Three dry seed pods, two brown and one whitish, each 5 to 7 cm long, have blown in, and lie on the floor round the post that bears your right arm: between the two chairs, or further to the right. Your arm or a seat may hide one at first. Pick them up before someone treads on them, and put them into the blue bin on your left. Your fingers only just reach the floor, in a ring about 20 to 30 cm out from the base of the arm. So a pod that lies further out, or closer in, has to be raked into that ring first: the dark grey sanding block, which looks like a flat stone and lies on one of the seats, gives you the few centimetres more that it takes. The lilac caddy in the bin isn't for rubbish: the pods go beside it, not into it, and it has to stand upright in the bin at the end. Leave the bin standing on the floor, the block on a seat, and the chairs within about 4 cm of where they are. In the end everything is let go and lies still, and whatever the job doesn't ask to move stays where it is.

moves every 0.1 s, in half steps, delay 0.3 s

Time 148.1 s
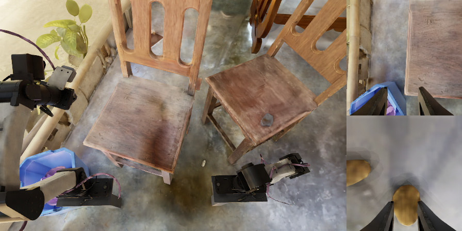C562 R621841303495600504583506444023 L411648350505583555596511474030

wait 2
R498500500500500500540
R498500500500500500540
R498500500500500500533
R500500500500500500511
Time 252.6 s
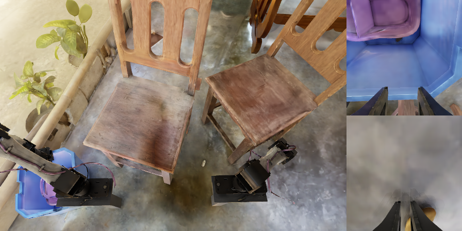C562 R616841317498600501593502462009 L344756317495600504471495596029

R505474510
R523464517504502500539
R544458529506502496539
R554462535506502494522
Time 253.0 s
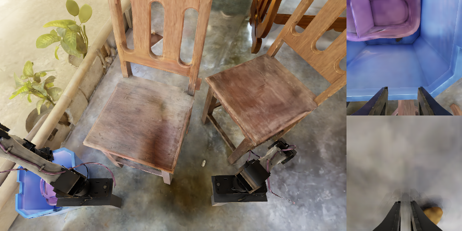C562 R613841316495600501592505462009 L344756317495600504471495596029

R548470533506500494500
R535478524504500496500
R523484517
R523484515
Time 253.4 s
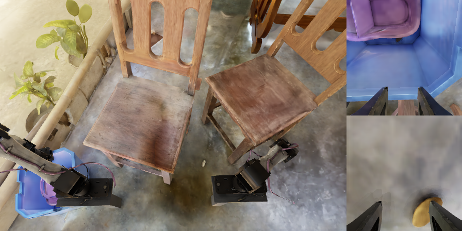C562 R613838317495600501592505462047 L344756317495600504471495596029

R523484515
R521484515
R519488513
R510494507
hold
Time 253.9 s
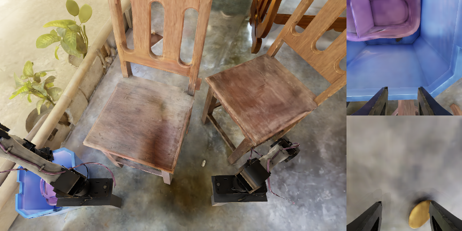C562 R616837318495600502592505462047 L344756317495600504471495596029

R492502496
R492502496
R494502496
R496502498
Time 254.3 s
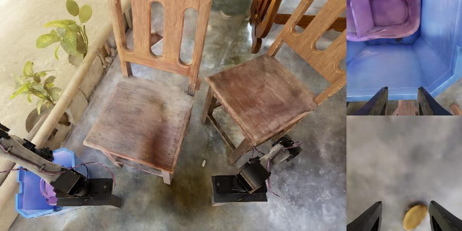C562 R618835320496600503592505462047 L344756317495600504471495596029

R496502498
R498502498
hold
hold
R496502498
R496502498
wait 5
R497502490500508500500
R497502482500516502500
R494504468498528504500
R494506460498538504500
R488506457496544504500
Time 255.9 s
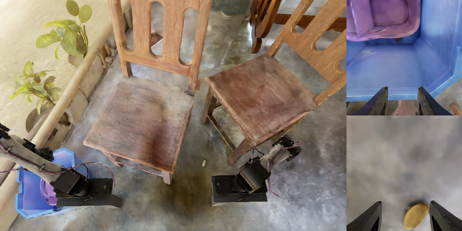C562 R617835319496600503592505461047 L344756317495600504471495596029

R481508455496546506500
R480506467496534506500
R482508471496530504500
R483510475498526504500
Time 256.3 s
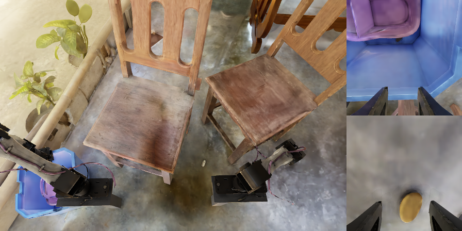C562 R618835314495600503584506446047 L344756317495600504471495596029

R485514477498522502500
R485518481498518502500
R489522489498512500500
R494522496500508498500
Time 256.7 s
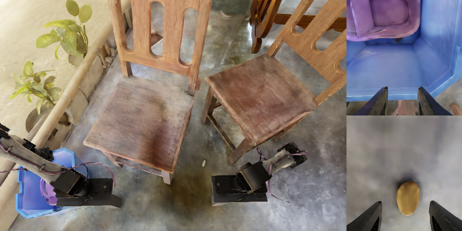C562 R617836310493600502575507434047 L344756317495600504471495596029

R500516498500506498500
R498514498
R498516498
R496514498
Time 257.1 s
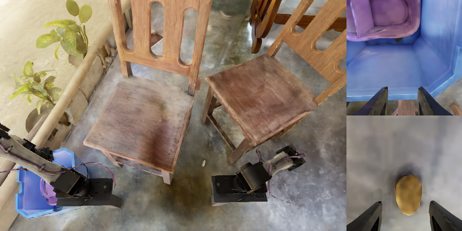C562 R615839309493600502573507432047 L344756317495600504471495596029

R492510496
R490506493
R492506496
R490506495
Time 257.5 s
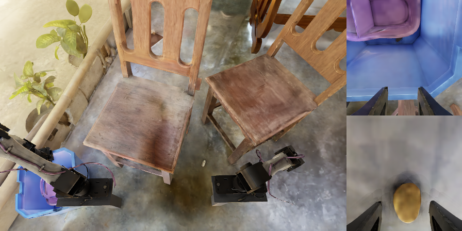C562 R616840309494600503573506432047 L344756317495600504471495596029

R492504496
R494504496
R496504496
R496504498
R496504498
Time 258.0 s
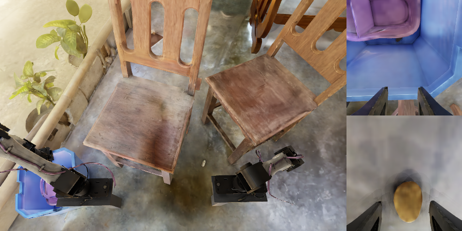C562 R615841309494600503572506430047 L344756317495600504471495596029

R496504498
R496504496
R496504498
R494504498
R494504498
R496504498
R496504498
R496504498
R496504498
R496504498
R496504498
R496504498
R494504498
R494504496
R494504498
R494504498
R494502498500500500495
R494502498500500502495
R494502498500500500492
R496502498500500500492
R494502498500500500492
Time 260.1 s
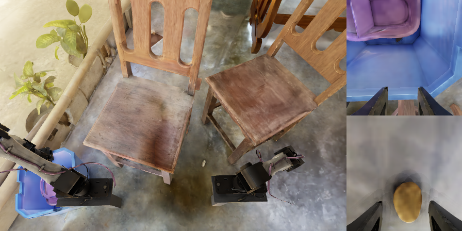C562 R615841309494600503571506430043 L344756317495600504471495596029

R498502500500500500492
R498502500500500500492
R498502500500500500492
R496502498500500500492
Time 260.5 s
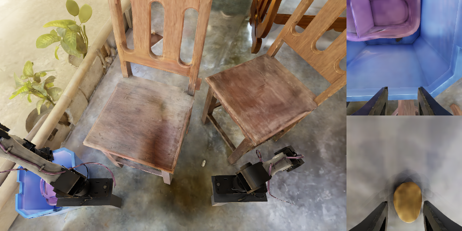C562 R615841309494600503571506430032 L344756317495600504471495596029

R496502498500500500492
R496502498500500500494
hold
hold
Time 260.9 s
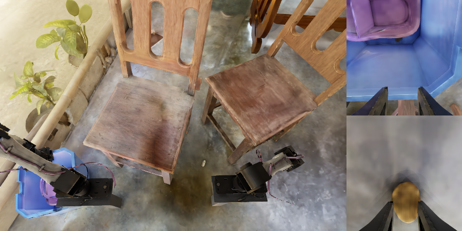C562 R616841309494600503571506430023 L344756317495600504471495596029

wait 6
R502502508
R505502516500500498500
R505502522500500496500
R509502527
R510502535504500494500
R512502541508500494500
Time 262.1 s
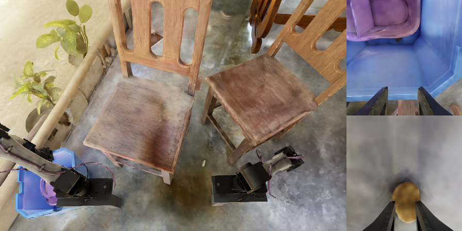C562 R615841309494600502571505430020 L344756317495600504471495596029

R511502547510500495500
R513502553512500495500
R513504551514500495500
R513504555518500495500
